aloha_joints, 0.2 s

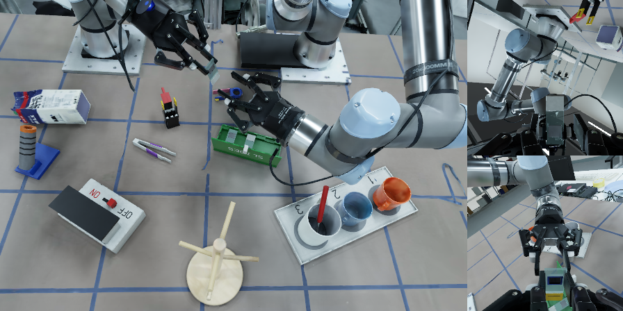R joints 94 -103 137 -166 -40 -15, 401 -10 325, 39 78 -48, 73 -58 -36, 25. L joints -89 -122 -82 -156 40 -21, 421 38 289, -62 -78 2, 73 -58 -36, 44. Camera 881 -1 772, -51 8 -86, 2 100 8
[-1.555, -2.134, -1.426, -2.723, 0.691, -0.358, 0.51, 1.637, -1.805, 2.382, -2.903, -0.706, -0.270, 0.29]

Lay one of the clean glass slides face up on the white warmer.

[-1.550, -2.140, -1.420, -2.726, 0.696, -0.358, 0.50, 1.637, -1.805, 2.382, -2.903, -0.706, -0.270, 0.00]
